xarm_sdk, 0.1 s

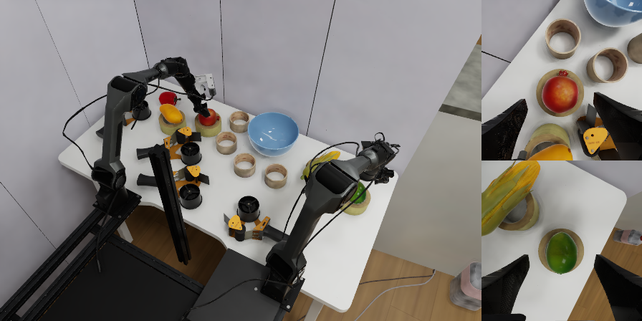R 412 -403 136, 28 9 -96, 38 -93 2, 97. L 476 248 128, 26 -31 -92, -75 -66 0, 98. Camera -435 -399 1144, 56 30 -77, 48 -88 1
right.set_servo_cartesian([412.3, -402.8, 136.5, 178.6, -17.2, 22.5])
right.set_gripper_position(824)
left.set_servo_cartesian([476.4, 247.9, 128.5, 179.7, -23.6, -48.9])
left.set_gripper_position(836)

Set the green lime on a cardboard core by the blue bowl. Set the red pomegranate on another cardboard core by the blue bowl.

right.set_servo_cartesian([407.9, -404.9, 131.9, 180.1, -15.9, 22.7])
right.set_gripper_position(827)
left.set_servo_cartesian([480.8, 242.5, 132.5, 180.0, -24.6, -49.3])
left.set_gripper_position(847)
